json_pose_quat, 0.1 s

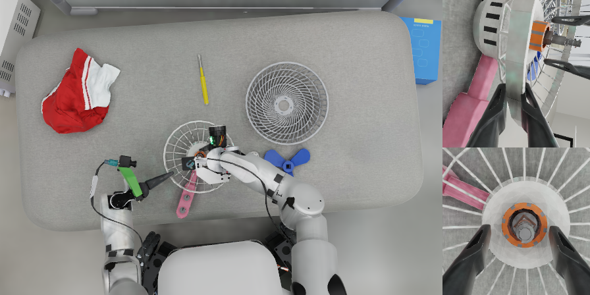R 290 23 77, 10 48 -87, 99 -2 10, 39. L 261 115 63, 35 -87 -36, 6 -36 93, 11. Camera 259 -16 1167, 5 -1 -100, -12 -99 1
{"right": {"position": [0.290, 0.023, 0.077], "rotation": [0.139, -0.682, -0.686, -0.211], "gripper": 0.039}, "left": {"position": [0.261, 0.115, 0.063], "rotation": [0.550, 0.816, 0.122, 0.131], "gripper": 0.011}}

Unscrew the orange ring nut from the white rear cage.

{"right": {"position": [0.288, 0.027, 0.075], "rotation": [0.093, -0.798, -0.541, -0.250], "gripper": 0.041}, "left": {"gripper": 0.002}}
